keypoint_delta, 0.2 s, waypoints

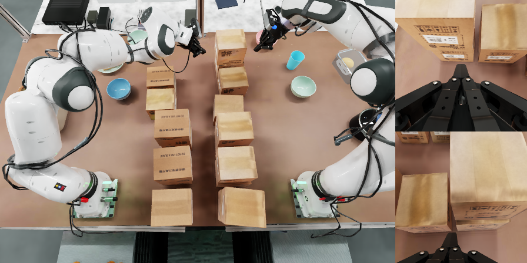R 292 799 755, -50 87 -2, -6 0 100, 0. L 16 800 745, 61 76 20, 17 12 -98, 1. Camera 1025, -1 93 36, 100 1 0

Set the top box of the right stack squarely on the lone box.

R478521563500499497499499497 L516532549512487512512487503
